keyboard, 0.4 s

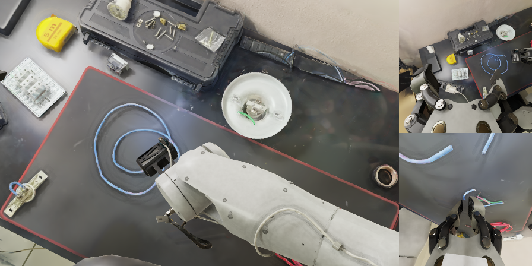R -1 928 127, 0 100 1, 78 0 63, 13. L -331 667 334, 61 57 55, 66 1 -75, 121. Camera 955, 0 96 28, 100 0 0

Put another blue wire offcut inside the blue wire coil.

R> f12 s1 x2
